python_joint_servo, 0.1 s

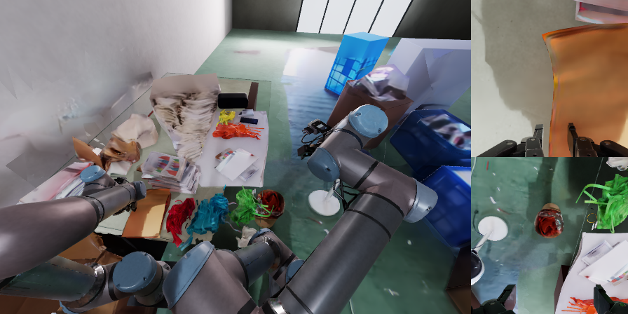R joints 44 -127 112 -95 -70 -42, 374 -339 421, 48 1 -88, -1 100 0, 87. L joints 110 -92 139 -137 -96 200, 298 499 56, 3 -9 -100, -1 -100 9, 30. Camera -129 -55 923, 69 3 -72, 5 -100 1
right.servo_j([0.773, -2.216, 1.946, -1.653, -1.216, -0.734])
right.gripper.move(0.087)
left.servo_j([1.912, -1.613, 2.419, -2.384, -1.671, 3.496])
left.gripper.move(0.030)

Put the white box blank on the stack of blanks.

right.gripper.move(0.088)
left.servo_j([1.912, -1.616, 2.418, -2.380, -1.671, 3.496])
left.gripper.move(0.032)
